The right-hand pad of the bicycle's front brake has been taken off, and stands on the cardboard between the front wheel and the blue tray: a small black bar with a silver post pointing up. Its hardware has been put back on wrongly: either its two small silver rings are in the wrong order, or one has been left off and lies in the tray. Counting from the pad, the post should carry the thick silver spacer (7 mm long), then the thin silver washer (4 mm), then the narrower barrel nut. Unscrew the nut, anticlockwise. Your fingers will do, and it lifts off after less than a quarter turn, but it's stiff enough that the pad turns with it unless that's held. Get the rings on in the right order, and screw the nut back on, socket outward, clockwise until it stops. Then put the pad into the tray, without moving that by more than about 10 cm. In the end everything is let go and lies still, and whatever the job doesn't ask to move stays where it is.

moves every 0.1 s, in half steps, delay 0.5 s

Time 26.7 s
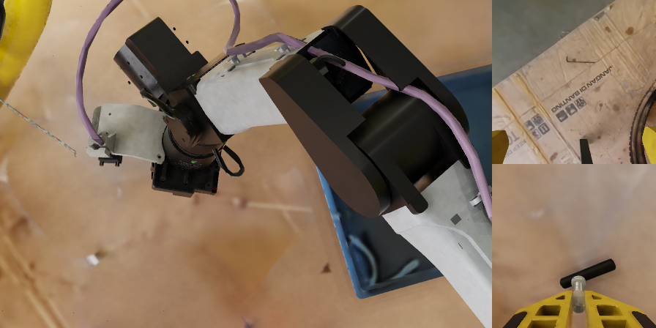C570 R543812337503600495511505599008 L376655322499590543600501501094

R484426523
R486426527504502499493
R492434526504506499493
R507452527502520500493
R519464527500532498493
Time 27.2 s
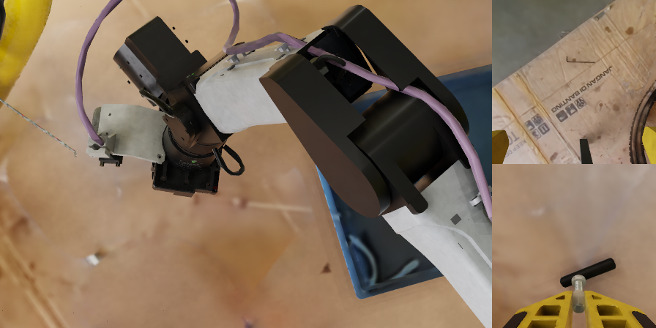C570 R543811337504600494510505599008 L376655322499590543600501501094

R530470532500542498493
R534468543500550500493
R536468547502556500493
R534468547502556500493
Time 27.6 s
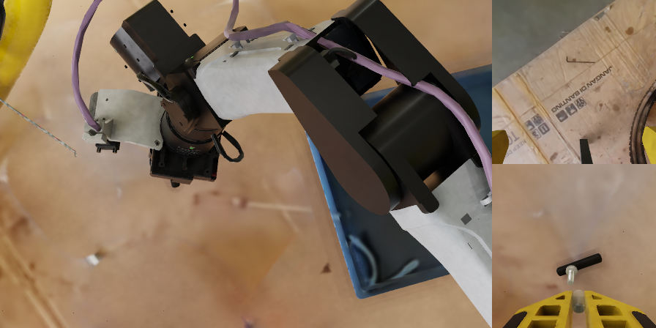C570 R542805339503600495511504599008 L376655322499590543600501501094

R528486534502554500493
R524502522502552500493
R518520511502548500493
R515534504502542500493
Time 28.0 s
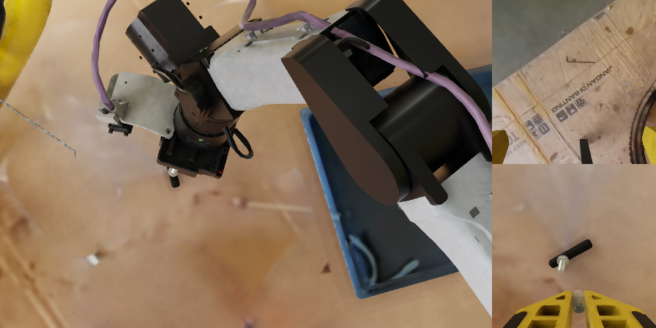C570 R546805342503600494529505595008 L376655322499590543600501501094

R518544497500534498493
R514532500498524498493
R508522509500522500493
R501514518502522502493
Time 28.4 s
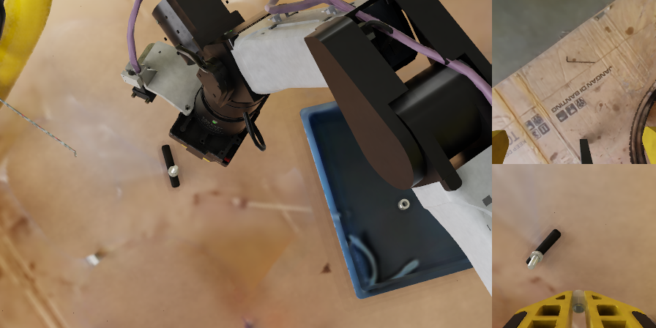C570 R551805346502600494553504585008 L376655322499590543600501501094

R499514520504522501493
R504516513502520500493
R508514509500518500493
R508514509500518498493
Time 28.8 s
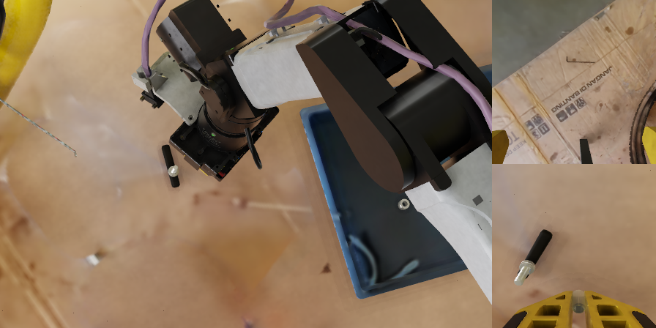C570 R554812343502600493564504576008 L376655322499590543600501501094

R506514511500518500493
R506512511500516500493
R508508509500512498493
R508502509500508498493
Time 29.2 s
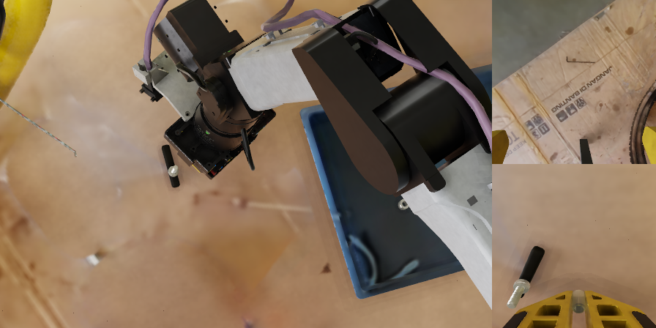C570 R553814344500600494571504571008 L376655322499590543600501501094

R506500511
R508500509
R507498507
R507498505
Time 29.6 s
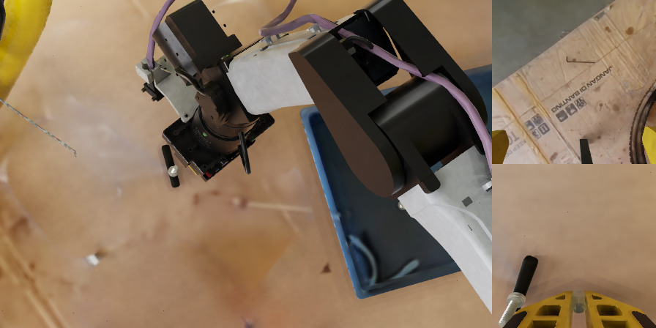C570 R553817344500600494575504566008 L376655322499590543600501501094

R506500501
hold
hold
R503500495
